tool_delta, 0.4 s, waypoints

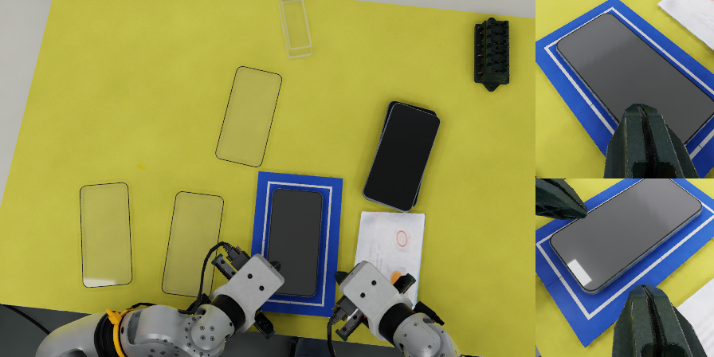R 101 932 49, -55 64 53, 69 -2 73, 0. L 9 935 64, 55 61 57, 70 3 -71, 0. Camera 976, 0 98 20, 100 0 0

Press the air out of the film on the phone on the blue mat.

R503475511502498502500 L493507489488497507501
